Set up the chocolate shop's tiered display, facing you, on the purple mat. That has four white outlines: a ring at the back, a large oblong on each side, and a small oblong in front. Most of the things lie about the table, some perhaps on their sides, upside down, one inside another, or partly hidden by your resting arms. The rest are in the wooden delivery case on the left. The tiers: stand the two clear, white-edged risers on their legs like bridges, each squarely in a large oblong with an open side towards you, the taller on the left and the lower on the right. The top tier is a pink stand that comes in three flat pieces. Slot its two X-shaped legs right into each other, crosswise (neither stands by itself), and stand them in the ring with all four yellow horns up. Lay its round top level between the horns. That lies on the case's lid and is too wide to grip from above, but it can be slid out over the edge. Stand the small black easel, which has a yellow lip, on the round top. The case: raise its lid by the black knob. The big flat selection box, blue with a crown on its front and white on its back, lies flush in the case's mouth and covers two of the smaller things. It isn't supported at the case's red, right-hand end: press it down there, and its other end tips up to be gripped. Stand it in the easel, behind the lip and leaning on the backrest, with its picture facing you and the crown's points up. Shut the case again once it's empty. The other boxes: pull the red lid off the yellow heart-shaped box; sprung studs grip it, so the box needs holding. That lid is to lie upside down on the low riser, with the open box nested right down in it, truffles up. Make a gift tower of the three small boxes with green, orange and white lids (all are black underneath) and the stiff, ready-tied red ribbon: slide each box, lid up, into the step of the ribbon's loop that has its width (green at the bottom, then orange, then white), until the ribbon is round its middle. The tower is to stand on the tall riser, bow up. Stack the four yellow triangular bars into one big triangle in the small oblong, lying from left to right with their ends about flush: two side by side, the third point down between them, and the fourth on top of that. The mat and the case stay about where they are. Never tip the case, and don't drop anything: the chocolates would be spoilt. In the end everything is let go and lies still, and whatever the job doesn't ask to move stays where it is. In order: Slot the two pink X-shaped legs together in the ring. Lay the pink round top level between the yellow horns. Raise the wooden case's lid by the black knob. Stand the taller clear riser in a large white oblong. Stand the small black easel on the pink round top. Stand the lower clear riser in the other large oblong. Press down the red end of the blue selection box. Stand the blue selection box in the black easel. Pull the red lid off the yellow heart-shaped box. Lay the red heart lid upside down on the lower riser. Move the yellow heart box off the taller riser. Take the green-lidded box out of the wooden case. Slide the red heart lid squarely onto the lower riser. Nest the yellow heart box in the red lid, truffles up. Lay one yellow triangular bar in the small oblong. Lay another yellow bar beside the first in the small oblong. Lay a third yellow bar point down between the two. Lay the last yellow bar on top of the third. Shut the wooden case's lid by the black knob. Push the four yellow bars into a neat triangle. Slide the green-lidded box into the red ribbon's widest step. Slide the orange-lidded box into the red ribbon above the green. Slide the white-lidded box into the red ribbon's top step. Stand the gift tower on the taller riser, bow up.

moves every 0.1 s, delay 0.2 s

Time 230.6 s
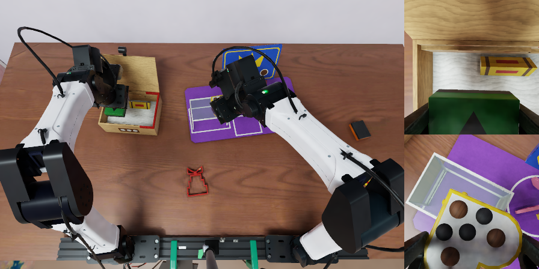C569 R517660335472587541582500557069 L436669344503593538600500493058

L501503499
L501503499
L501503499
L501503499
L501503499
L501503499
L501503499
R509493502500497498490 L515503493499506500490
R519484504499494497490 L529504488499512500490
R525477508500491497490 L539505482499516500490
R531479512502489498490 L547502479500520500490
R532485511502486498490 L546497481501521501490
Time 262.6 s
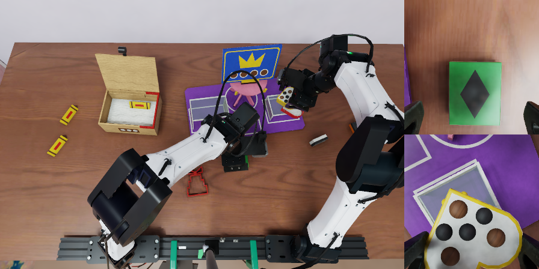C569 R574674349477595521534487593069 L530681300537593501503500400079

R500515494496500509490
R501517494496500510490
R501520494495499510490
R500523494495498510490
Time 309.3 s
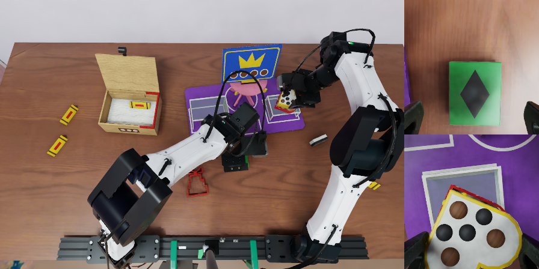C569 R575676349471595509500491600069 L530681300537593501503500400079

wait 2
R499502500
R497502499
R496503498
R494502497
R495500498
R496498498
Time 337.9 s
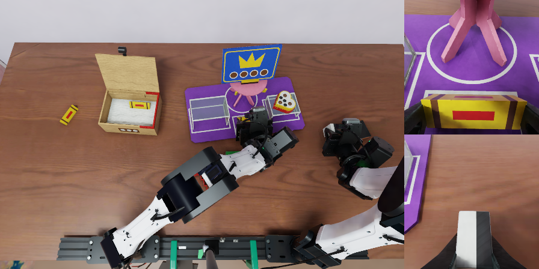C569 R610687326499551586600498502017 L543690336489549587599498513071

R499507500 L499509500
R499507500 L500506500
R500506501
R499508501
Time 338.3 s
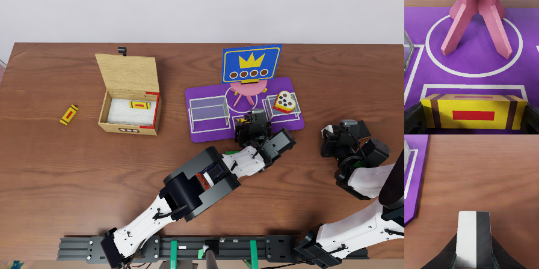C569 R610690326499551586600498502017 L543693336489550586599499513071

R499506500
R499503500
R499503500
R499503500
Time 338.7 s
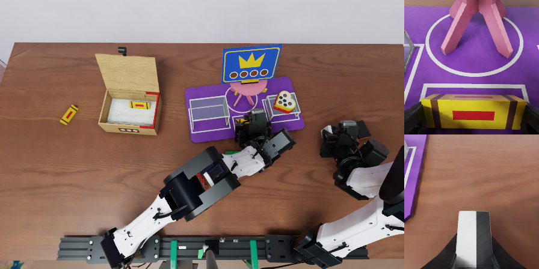C569 R610691326499550587600498502017 L543694336489550586599499513071

R499503500
R499503500
R500503499
R500503499
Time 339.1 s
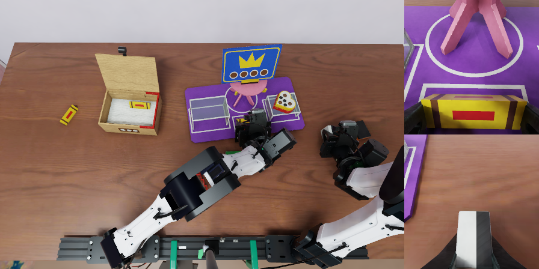C569 R610691326499550587600498502017 L543694336488550586599499514071

R500503499
R500503499
R500503499
R500503499
R500503499
R500503499499500501524 L500500500500500500524
R500503499499500501524 L500500500500500500524
R500502500499500501517 L500500500500500500519
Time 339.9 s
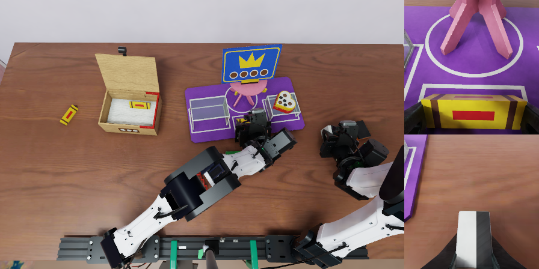C569 R610692326499550587600498502020 L543694336488550586599499514073

R502493503 L500497500
R502492503 L500497500
R502491504 L500497500
R501491502 L501496499
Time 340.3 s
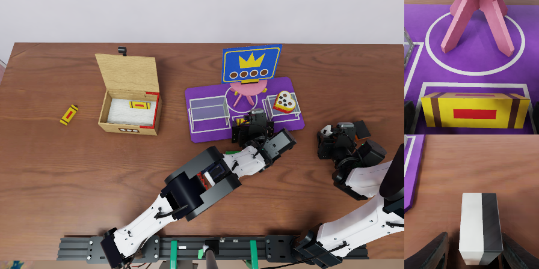C569 R609694325498553585600500502040 L543694336488550586599500514093

R500491500 L502495499
R499490496 L503493495
R499490492 L504491491
R499490489 L505489489
R500490488 L505487487
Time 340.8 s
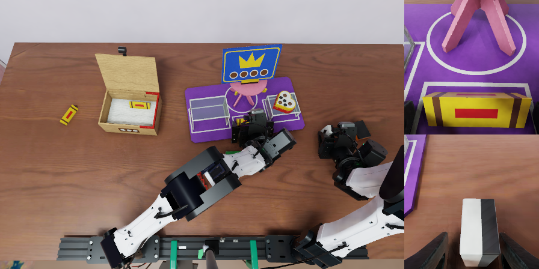C569 R609693325499552586600499502040 L542694336487550586599500514093

R499488484 L508483481
R499486481 L510479476
R499483476 L511474470501502498500
R498480474502497498500 L512470466502502497500
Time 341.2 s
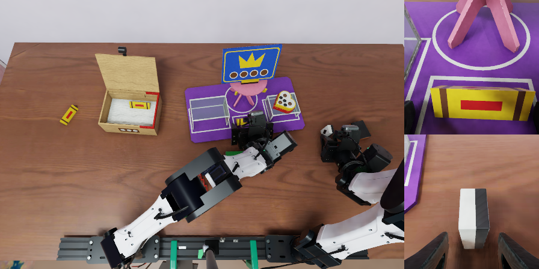C569 R610690321500552585600500500040 L542694334485550585599501516093

R497484480502497498500 L509470473503501496500
R496487488503496498500 L506470482504500496500
R509495494502494499500 L490465496503497497500
R523499496501492500500 L477459505501494498500
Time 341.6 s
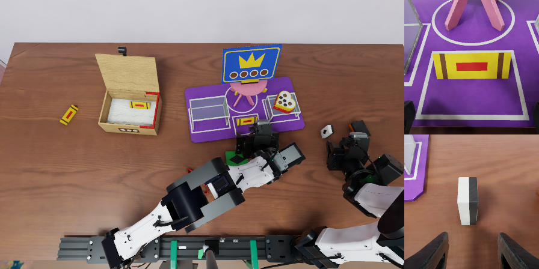C569 R611685314501552585600499499040 L545692325487552584599503513093

R536496503503490498500 L471453510501493497500
R529493508505490496500 L476457512502494495500
R527494507505488496534 L472460511501494496500
R529496506504488498534 L469465507498494498500
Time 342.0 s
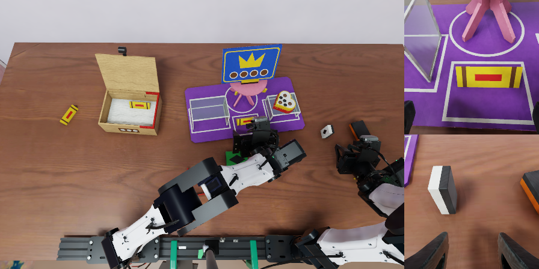C569 R619686311498554584600502501040 L540684325483553583598504518093

R539496506505488497516 L465463507497493497500
R530494507506489495500 L474466507499495495500
R529494507506489495500 L474465505500495495500
R531496506505488496500 L470467501499495497500
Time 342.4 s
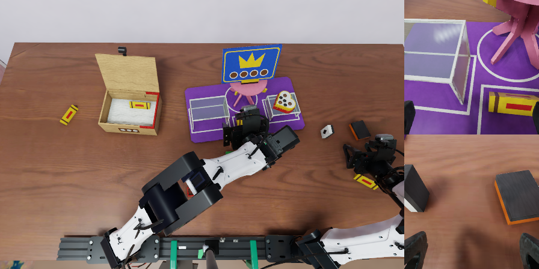C569 R630687312491554583600503509073 L530676329476556580597505525093

R540496506505488496500 L464466501498494497500
R532496505506490495500 L471470502499495496500
R517497509507492494500 L470470501499494496500
R503501513506494496500 L467471498498494497500
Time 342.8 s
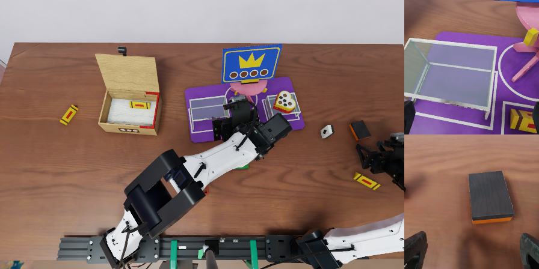C569 R641687313484554582598504517073 L521669331472558576595505531093

R497505515504496499500 L462469498498493496500
R497504513503497500500 L471471500500495495500
R496502510502498501500 L469474500499495496500
R499501507 L464480499497494497500
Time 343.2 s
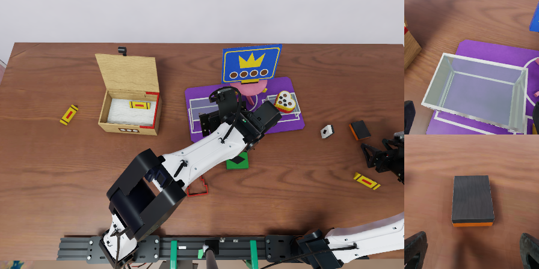C569 R644687315483553583598498521073 L511662332467561572593506538093

R499501505 L457481500497493497500
R499502505 L469483500499495497500
R499502505 L469485501499496497500
R499501504 L466489502497496497500
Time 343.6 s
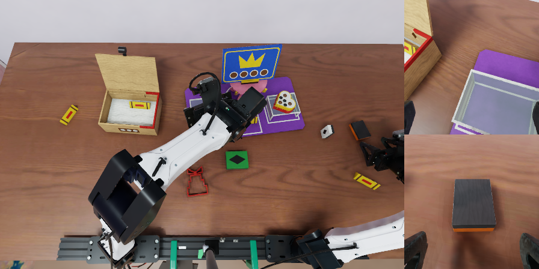C569 R644687316483552584598498521073 L500657334462564567589506545093

R500499503 L457490505496494498500
R500497503 L466490503497496499500
R500498502 L468491501498497498500
L466493500497498498500
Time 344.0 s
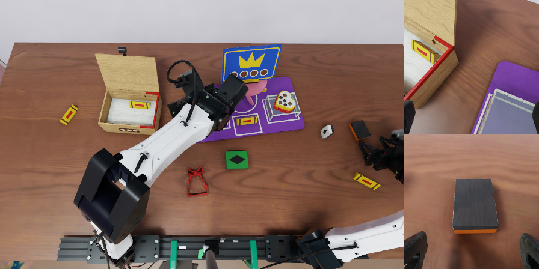C569 R643688316482552584598499522073 L489656337458566562585505552093

L458492502497496498500
L467491502498497498500
L468491500498498498500
L466492499498498497500
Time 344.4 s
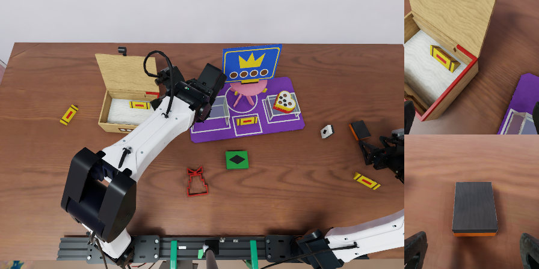C569 R643688317482551584598499522073 L477656339455570556581506558093

L459492499498497497500
L468491499499498498500
L470492497499498498500
L467492495499498497500
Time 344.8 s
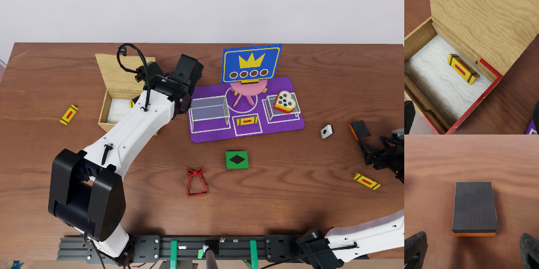C569 R643688317482551584598499522073 L465656341453572550577506564093

L459492494499497497500
L468491495500498497500
L470492495500499497500
L469495494499498497500
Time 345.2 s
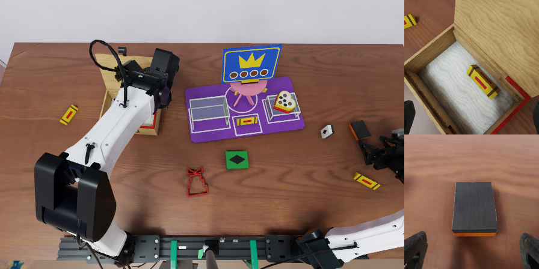C569 R643688317482551584598499522073 L452656341451575545572506569093

L461496493499497497500
L471494493500498498500
L473497495500499497500
L471501498500498497500
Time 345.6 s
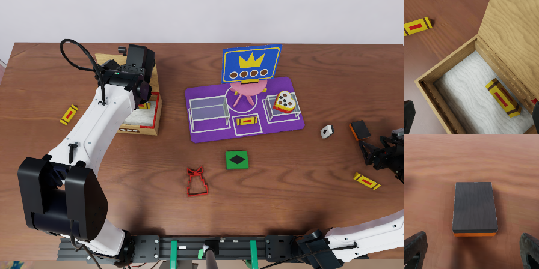C569 R643688317482551584598499522073 L440657340450577540568506573093

L463505498500496496500
L475504497499498497500
L478512499498499497500
L477519503498499497500
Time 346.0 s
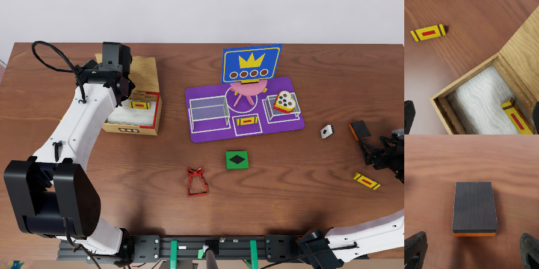C569 R643688317482551584598499522073 L429657341450579536562503578093

L468525505497497497500
L476523502496499497500
L477521502497499497500
L476519505499499497500
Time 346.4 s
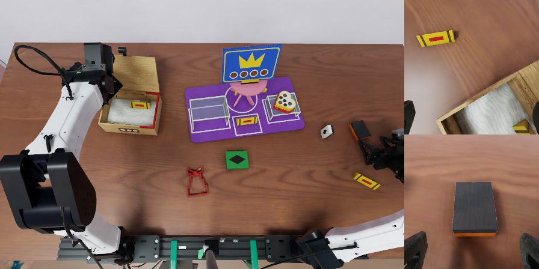C569 R643688317482551584598499522073 L419662342451581532557502582093

L469522505499497497500
L475518504499498497500
L476515504500499497500
L473513506501499497500
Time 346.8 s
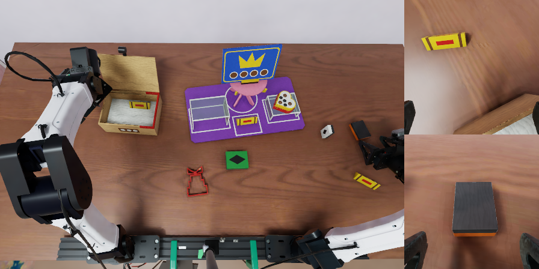C569 R643688317482551584598499522073 L410670342451583527552503585093

L467516506501498497500
L474513505
L477512504501499498500
L479509505502500498500
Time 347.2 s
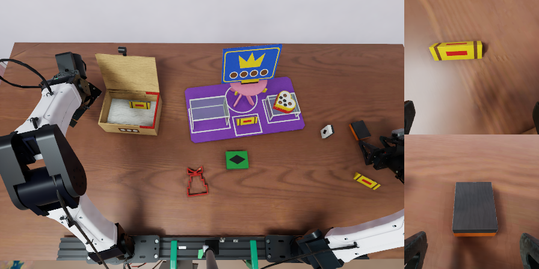C569 R643688317482551584598499522073 L400677341453585523547502588093

L478509505502499498500
L480508503502499498500
L484506505
L487503506503501499500
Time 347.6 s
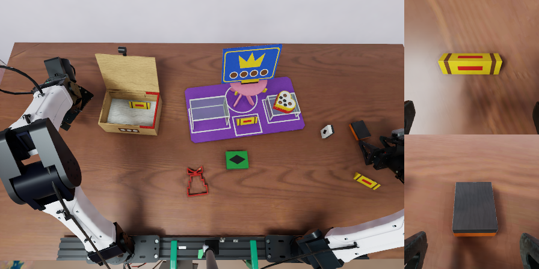C569 R643688317482551584598499522073 L392682340454587520543502590093

L492500506
L494500508
L495501509502503501500
L495503509502503501500
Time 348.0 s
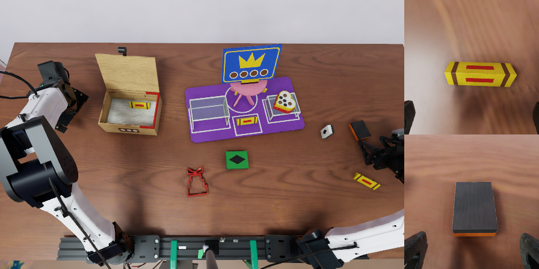C569 R643688317482551584598499522073 L389685340455587519541501591093

L494504508
L493503508
L494501507
L496498507
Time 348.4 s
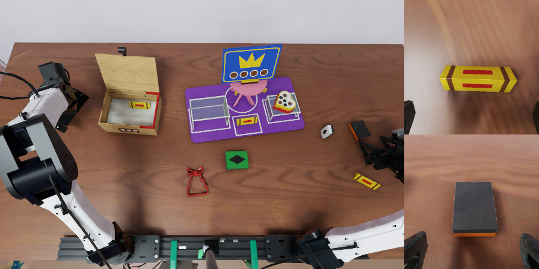C569 R643688317482551584598499522073 L388687341455587520541501591093

L497496507502502501500
L498495507502502501500
L498495507502502501500
L498497505
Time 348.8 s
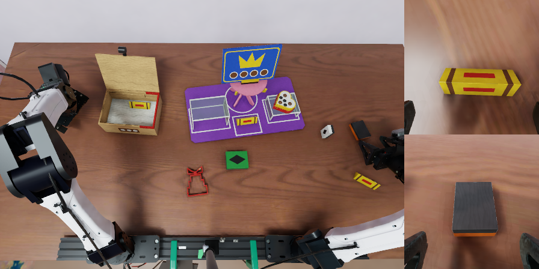C569 R643688317482551584598499522074 L387688341455587520542501591093

L499498503
hold
hold
hold
